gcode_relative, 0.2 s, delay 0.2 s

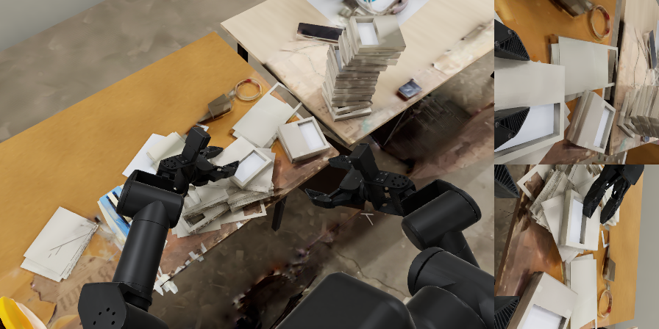R 372 -334 85, 78 22 -58, 25 -97 -2, 108. L 570 -195 45, 11 -80 -59, -99 -16 4, 59. Camera 127 78 948, 38 -29 -88, -61 -79 0

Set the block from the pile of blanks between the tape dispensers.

T1 G91 G1 X0.4 Y1.0 Z0.4 A0.2 B-0.1 C0.0 S108.0
T2 G91 G1 X-5.7 Y28.1 Z33.0 A-0.8 B-1.1 C3.3 S18.7
